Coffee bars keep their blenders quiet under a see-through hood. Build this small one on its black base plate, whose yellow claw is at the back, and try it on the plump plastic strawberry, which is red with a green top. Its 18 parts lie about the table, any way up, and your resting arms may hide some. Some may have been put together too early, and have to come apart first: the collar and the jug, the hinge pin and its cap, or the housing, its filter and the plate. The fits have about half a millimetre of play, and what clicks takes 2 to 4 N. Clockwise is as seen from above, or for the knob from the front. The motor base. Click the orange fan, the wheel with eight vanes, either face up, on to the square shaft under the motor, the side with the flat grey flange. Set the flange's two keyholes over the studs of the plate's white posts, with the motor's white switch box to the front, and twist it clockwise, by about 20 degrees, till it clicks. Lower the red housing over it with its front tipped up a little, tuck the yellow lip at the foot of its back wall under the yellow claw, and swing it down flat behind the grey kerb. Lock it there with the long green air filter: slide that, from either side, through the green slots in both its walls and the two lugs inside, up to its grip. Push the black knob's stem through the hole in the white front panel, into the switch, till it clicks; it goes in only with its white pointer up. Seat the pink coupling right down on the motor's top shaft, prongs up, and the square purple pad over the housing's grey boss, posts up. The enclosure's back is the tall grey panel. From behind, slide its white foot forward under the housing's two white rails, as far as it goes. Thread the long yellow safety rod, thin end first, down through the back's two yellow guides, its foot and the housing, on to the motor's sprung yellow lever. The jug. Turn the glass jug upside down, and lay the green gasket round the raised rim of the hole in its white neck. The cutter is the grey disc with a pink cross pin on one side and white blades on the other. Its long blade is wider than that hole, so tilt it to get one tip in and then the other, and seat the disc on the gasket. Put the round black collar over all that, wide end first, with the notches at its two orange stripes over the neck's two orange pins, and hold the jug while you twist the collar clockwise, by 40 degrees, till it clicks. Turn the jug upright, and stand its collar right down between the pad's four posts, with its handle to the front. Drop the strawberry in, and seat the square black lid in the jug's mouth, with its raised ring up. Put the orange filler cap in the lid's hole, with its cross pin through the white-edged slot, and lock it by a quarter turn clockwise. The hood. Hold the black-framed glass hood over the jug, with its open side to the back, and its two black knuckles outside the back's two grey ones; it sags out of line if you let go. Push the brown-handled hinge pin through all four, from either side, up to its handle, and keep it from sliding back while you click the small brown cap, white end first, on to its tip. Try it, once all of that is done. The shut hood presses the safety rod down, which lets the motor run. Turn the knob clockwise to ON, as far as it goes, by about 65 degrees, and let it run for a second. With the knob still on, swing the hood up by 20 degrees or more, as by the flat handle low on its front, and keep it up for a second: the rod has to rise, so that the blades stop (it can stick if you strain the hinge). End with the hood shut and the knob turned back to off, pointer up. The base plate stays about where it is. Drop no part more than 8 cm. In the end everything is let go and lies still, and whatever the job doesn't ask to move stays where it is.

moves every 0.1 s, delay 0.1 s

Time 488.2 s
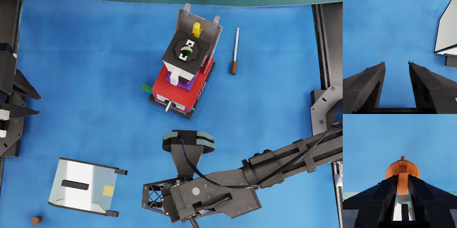C577 R509666242503600501600497497009 L438642287548588500503499400024

R503447527499480504491
R505448527499480504491
R507448527499480505491
R509449528499481505491
R511450529499481505491
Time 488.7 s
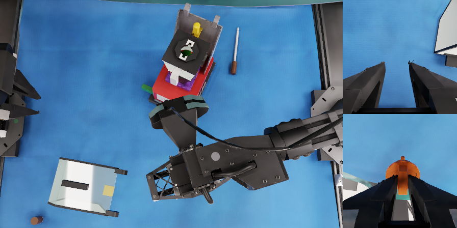C577 R513647252502600500595498531009 L438642287548588500503499400024

R512452529499480505491
R514453529499480504491
R516454528499480504491
R519455526500480504491
R520455526500480505491
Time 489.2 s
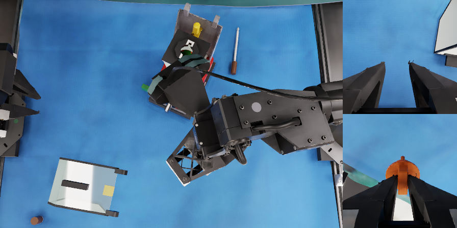C577 R521630263501600499579500561009 L438642287548588500503499400024

R522457526500481505491
R523458526500481504491
R520463525500481504491
R517469523500480504491
R510478521500480504491
